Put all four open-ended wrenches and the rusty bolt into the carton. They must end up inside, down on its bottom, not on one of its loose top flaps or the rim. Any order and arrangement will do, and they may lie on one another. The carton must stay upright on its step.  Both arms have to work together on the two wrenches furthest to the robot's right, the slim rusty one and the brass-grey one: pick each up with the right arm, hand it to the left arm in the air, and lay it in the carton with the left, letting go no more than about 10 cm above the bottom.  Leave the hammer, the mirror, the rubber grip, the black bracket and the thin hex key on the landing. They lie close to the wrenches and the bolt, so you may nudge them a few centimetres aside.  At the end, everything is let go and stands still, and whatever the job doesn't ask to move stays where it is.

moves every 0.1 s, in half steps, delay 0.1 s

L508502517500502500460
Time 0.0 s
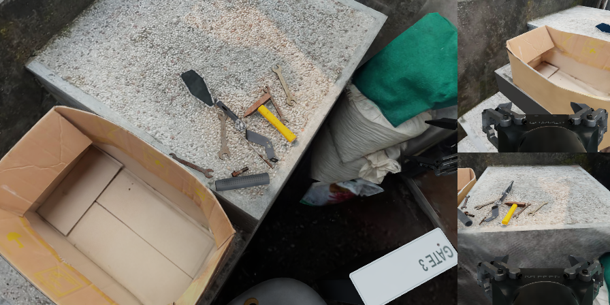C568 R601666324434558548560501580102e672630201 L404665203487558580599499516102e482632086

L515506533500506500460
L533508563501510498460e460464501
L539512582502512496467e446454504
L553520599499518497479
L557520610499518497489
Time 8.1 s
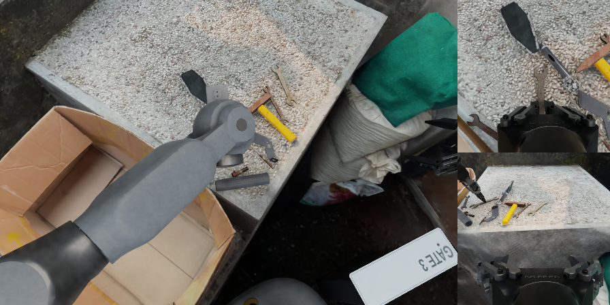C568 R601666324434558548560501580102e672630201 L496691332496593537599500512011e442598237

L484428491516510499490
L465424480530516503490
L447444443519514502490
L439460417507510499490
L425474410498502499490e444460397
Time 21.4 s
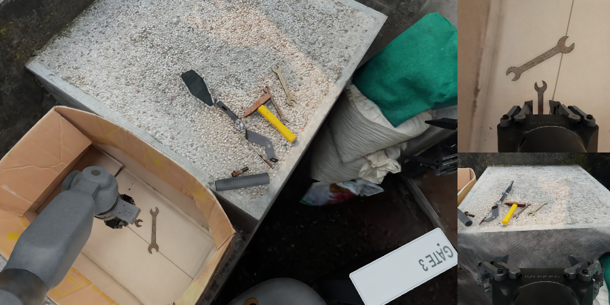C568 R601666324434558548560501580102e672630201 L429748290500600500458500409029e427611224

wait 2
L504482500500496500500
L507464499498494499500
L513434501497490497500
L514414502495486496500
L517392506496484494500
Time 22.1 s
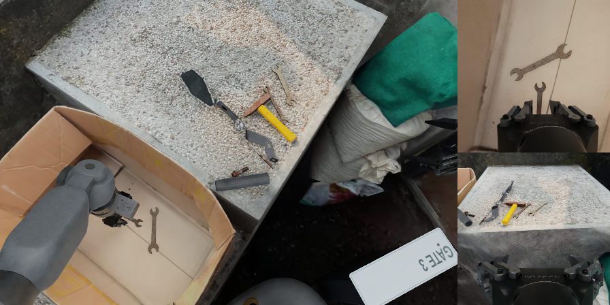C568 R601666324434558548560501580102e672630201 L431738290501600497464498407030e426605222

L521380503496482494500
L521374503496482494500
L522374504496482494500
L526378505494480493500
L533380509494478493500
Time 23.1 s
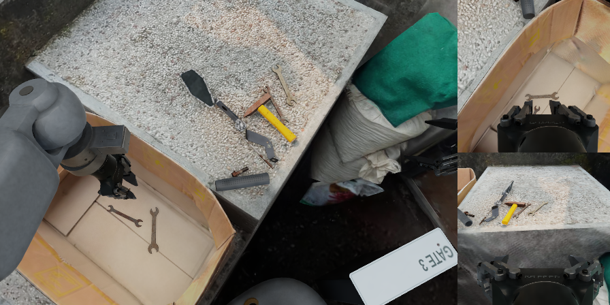C568 R601666324434558548560501580102e672630201 L450682294518598492503491400030e429581215

L600466537498470490500
L606484538498472490500
L619490539499474488500
L620500535499476488500
L618504535499478488500
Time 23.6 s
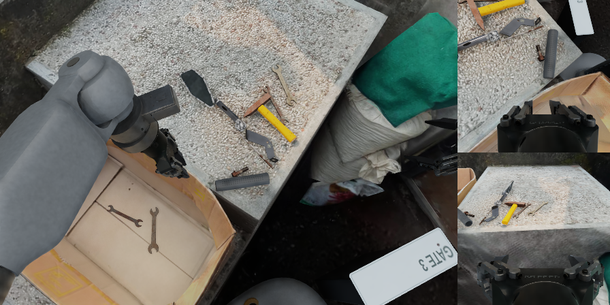C568 R601666324434558548560501580102e672630201 L482673305532595497531486406030e438577224

L604520528500484491500e533508537
L585532521500490496500e534508536
L556540512
L546536510498498499500
L529526509
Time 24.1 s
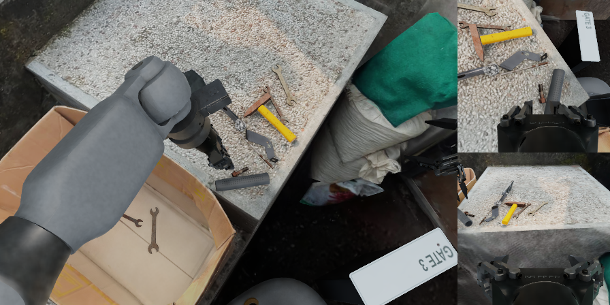C568 R601666324434558548560501580102e672630201 L503678311537593500540484410030e445579232

L517516506e519494511
L507508503e515488505
L497504503
hold
hold
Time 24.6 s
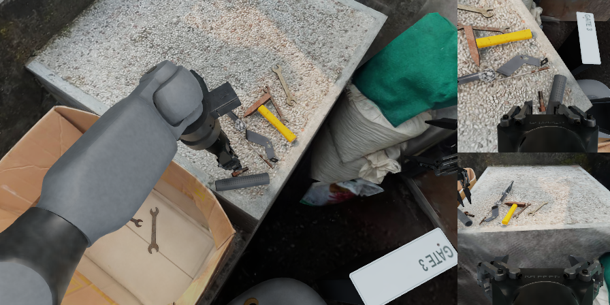C568 R601666324434558548560501580102e672630201 L508682312538593500541484410030e448580235

hold
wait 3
L507516499500496500489
L513532500500492500489
L519538493498492499492
L516534494499494497500
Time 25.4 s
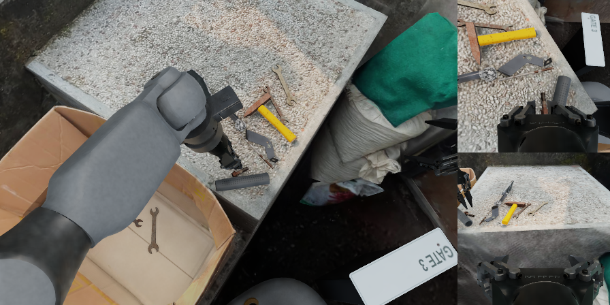C568 R601666324434558548560501580102e672630201 L509686313537593502544484412021e448582235

L512526497e512496508
L508520497e518488508
L501512498
L501508498
L503504499500500500481
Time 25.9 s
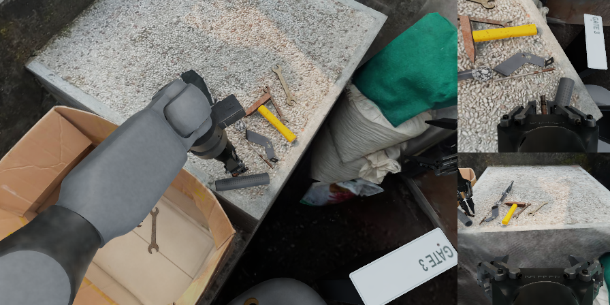C568 R601666324434558548560501580102e672630201 L511691313538592503546484413019e449582237

L503502499500500500481e506494501
L501502498500500500490e506494501
L501502498499500502492
L501502498499500502492
L501502498500500500492
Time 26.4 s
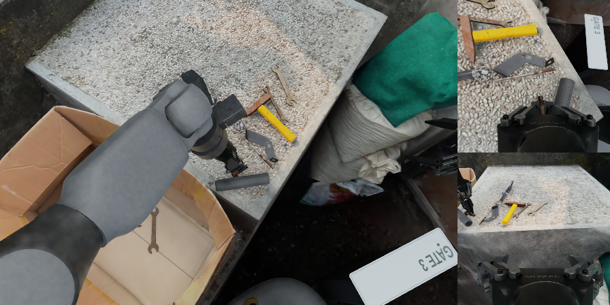C568 R601666324434558548560501580102e672630201 L511692313538593503546484413009e450581237

hold
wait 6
R490502507500502500460 L497494501500502500492
R483506512498504499460 L496488505500504500492
R465508519498506499460e513470528 L492470514500506500492
R456510528496510498460e516462538 L489454524502508501492
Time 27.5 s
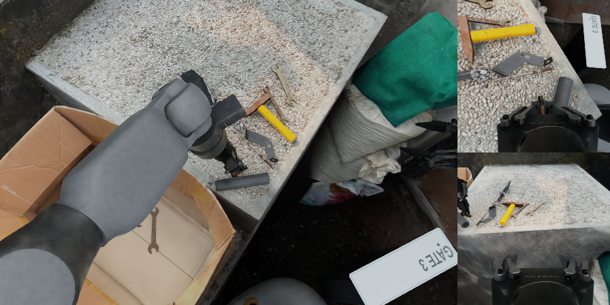C568 R599667326436558550562502578067e673630203 L511691312538592501544483412009e450580236

R445520530495510497471 L482430511505504498492
R438520535495512497483 L476416489506498496492
R431518534495512497495e515480577 L448424456508496497492
R430514534496510498500e514466585 L427444429509496500492
R433520531493512497500 L408476418507496503492
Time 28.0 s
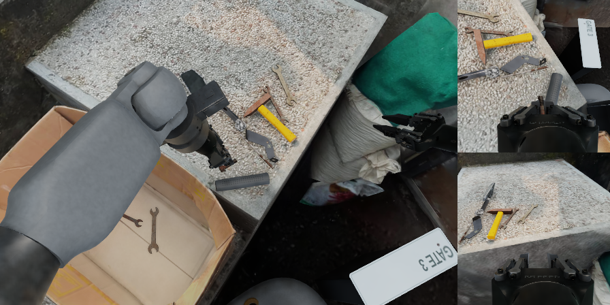C568 R586670337444561556572503569032e676625219 L502674309540592506544487411009e445572226

R433518531493512497500 L408496414506496507492e457456403
R428512528494512495500e496472608 L410524417503494508492e467466414
R429512529494514495500e489462616 L411540422503496508492
R427512524494512495500 L427576433504496506492
R427510524491512496500 L445596448505496504492
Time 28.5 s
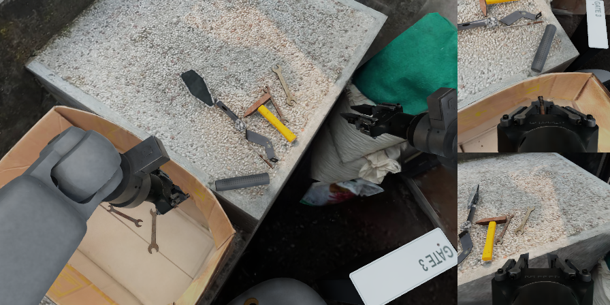C568 R570674346455566559582505557032e675619246 L477679290533593513549495413009e432566205

R425506520489514495500 L471616458501498503492e476540504
R426502521490514493500 L484622473e482548525
R424496511491514491500 L495626482499498502492
R424490507489516491500 L498628490
R423492500484512491500 L499628493
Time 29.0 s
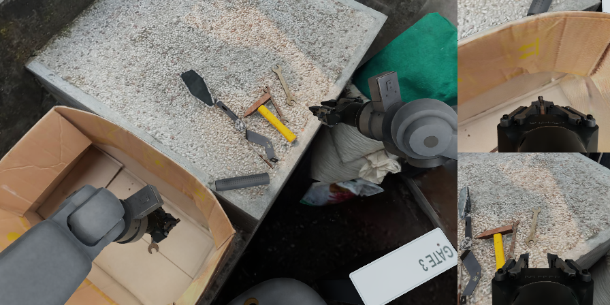C568 R552676349468576557590505543032e662613276 L470710282530594516551498414008e425579206

R428496500482508487500 L495628497502498501492
R447508506482502487500 L494610499e488582525
R462518511482496487500 L495594497e489576519
R481522513483496488500 L495568506504498502492
R488518512489494491500 L493554506
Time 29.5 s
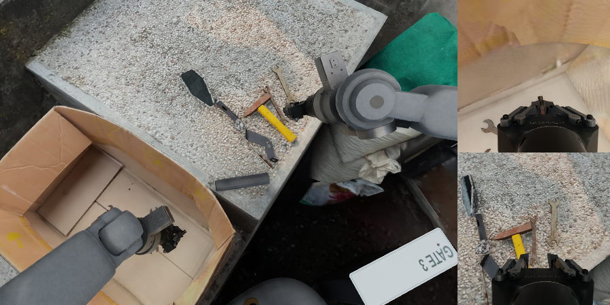C568 R538679349479588543592502540032e643607296 L470739280530594516551499414008e423598214

R496514509493496492500 L497536505
R496512505495498496500 L496524505
R498506504 L495508506
Re497488501 L497500507
Re498488499 L497498507
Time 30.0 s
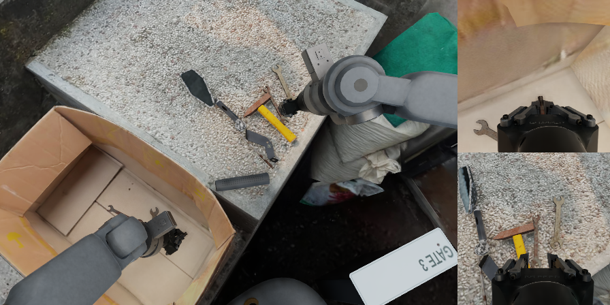C568 R537682350482590539591500542032e638606299 L470746279530594517552499414008e423603217

L497498507
L497498507
L497498505
L497498505
L497498505
L497498505
L497498505
L497498505
L500498504
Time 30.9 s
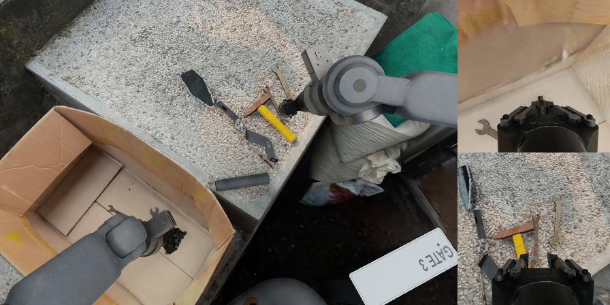C568 R537682350482591539591500542032e638605300 L470746280529594517552500414008e423603217

hold
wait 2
R494516508500502500491 L499498502500500500522
R488530517500502500491 L499500502500500500522
R491540516498500499494 L499500502500500500518
R492540516 L500498500500500500506
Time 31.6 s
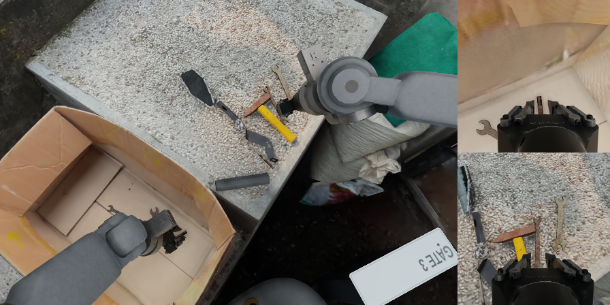C568 R535684352482590539591500542025e636605301 L470746280529594517552500414024e423603217

R497530512
R501522507e489490506
R500510504e492488503
R503502503
hold
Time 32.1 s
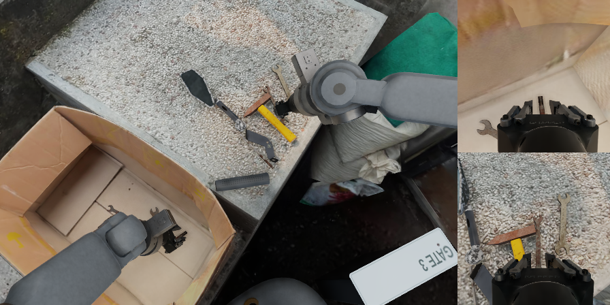C568 R534691354482591538591501542024e633605302 L469746281529594518552500414030e423603217

hold
R502502501
R502506501
R500510500
R501512498
R501510498
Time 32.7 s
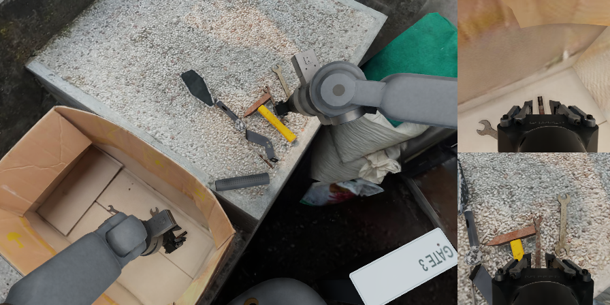C568 R534691355482591538591500542024e633605302 L470746280529594518552500414030e423603217

R501510498e495488502
R501512498e493486501
R500500500
R500500500500500500500
hold
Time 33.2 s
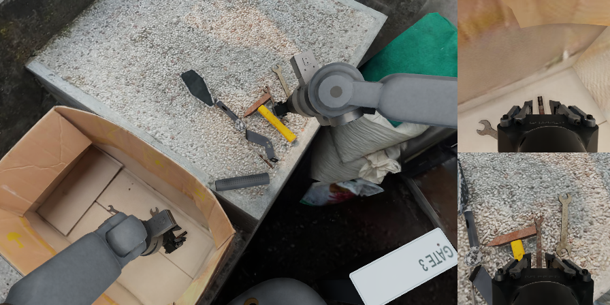C568 R533692355482590539591501542023e632603303 L470746280529594518552500414030e423603217

hold
R501502498500500500477
R501502498500500500477
R501502498500500500487
R501502498500500500494
